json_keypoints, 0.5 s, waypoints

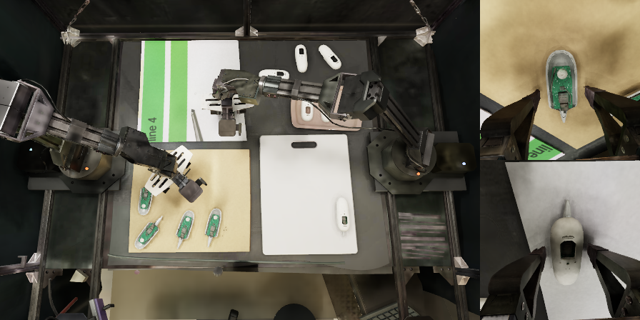R 157 53 19, -1 0 -100, -3 100 0, 51. L -45 212 20, 0 0 -100, -77 64 0, 56. Camera -218 16 986, 22 0 -98, 0 -100 0
{"right": {"points": [158.3, 52.8, 139.5, 158.4, 17.4, 19.5, 156.3, 88.1, 19.5]}, "left": {"points": [-44.9, 212.6, 140.5, -74.6, 236.1, 20.5, -16.3, 188.1, 20.4]}}

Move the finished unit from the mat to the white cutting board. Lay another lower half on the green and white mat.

{"right": {"points": [158.6, 52.7, 159.0, 158.4, 27.1, 39.0, 156.8, 78.5, 39.1]}, "left": {"points": [-44.8, 212.7, 140.4, -65.2, 228.6, 20.5, -25.5, 195.9, 20.4]}}
